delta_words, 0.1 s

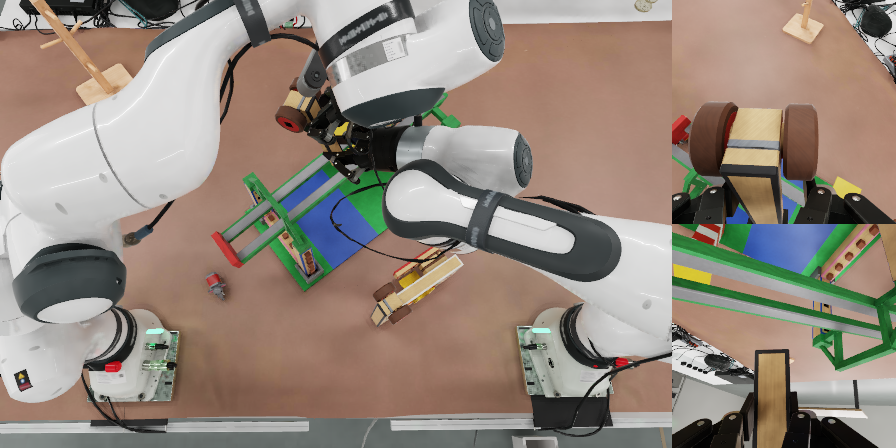R -10 663 405, -71 59 39, -40 11 -91, 32. L -41 580 418, -51 80 31, 36 -12 92, 51. Camera 1036, -1 94 35, 100 1 0

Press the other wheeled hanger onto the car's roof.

R left 1 up 5 away 4 tipaway 0 close 32 L right 4 down 1 near 7 cw 1 open 1
